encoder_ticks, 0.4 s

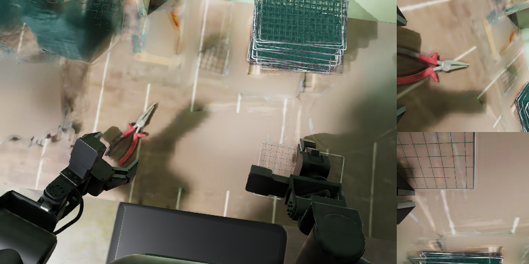R joints 3 -38 59 -108 45 56 11, 309 -184 17, 66 0 -75, 75 0 66, 9. L joints 41 22 -4 -110 3 16 -12, 232 218 21, 63 -32 -71, -45 -90 0, 93. Camera 158 28 907, 16 3 -99, 18 -98 0
2086,1610,2719,815,2565,2689,2176,9,2520,2304,2002,796,2086,2225,1909,93

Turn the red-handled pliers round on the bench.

2186,1588,2729,761,2584,2720,2113,9,2517,2306,2001,800,2086,2223,1909,47
